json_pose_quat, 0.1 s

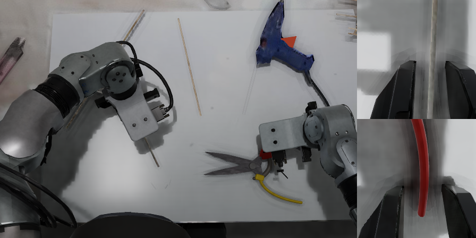R 230 -274 13, -1 1 -100, 99 15 0, 23. L 252 26 13, -38 -20 -90, -47 88 0, 19. Camera 143 2 846, 13 -6 -99, 2 -100 7
{"right": {"position": [0.230, -0.274, 0.013], "rotation": [0.005, -0.653, -0.758, -0.002], "gripper": 0.023}, "left": {"position": [0.252, 0.026, 0.013], "rotation": [0.212, 0.234, -0.947, 0.053], "gripper": 0.019}}

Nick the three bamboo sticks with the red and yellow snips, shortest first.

{"right": {"position": [0.229, -0.273, 0.010], "rotation": [0.005, -0.652, -0.758, 0.000], "gripper": 0.022}, "left": {"rotation": [0.211, 0.235, -0.947, 0.054], "gripper": 0.018}}
